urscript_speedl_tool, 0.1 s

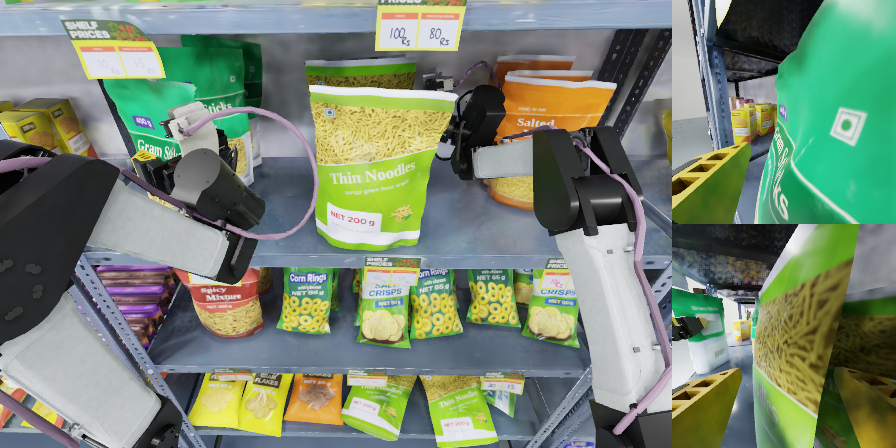R 108 256 709, -92 -20 33, 34 -4 94, 93. L -256 232 494, -72 -22 65, 68 -5 73, 75. Camera 427, -1 62 79, 100 1 0

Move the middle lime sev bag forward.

speedl(in_tool([0.000, -0.003, -0.005, 0.00, 0.00, 0.00]), a=5) # right
rq_move(24) # right
speedl(in_tool([0.000, 0.000, 0.000, 0.00, 0.00, 0.00]), a=5) # left
rq_move(51) # left
